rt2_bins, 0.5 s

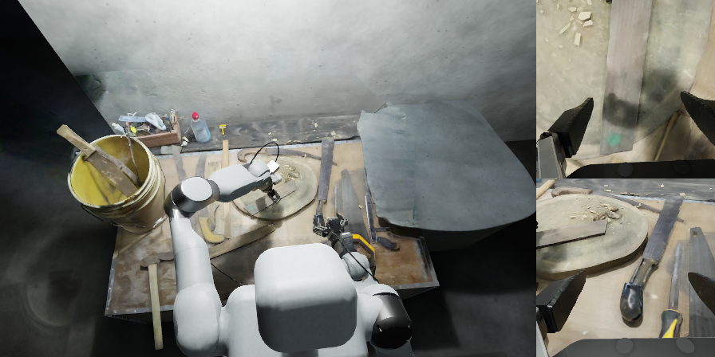R 432 -217 157, 83 10 -55, 14 -99 3, 100. L 571 4 112, 11 -15 -98, -79 -62 0, 86. Camera -45 55 1454, 46 -3 -88, -9 -100 -1

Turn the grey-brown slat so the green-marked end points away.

0 128 128 128 128 128 128 0 132 121 117 131 132 104 38
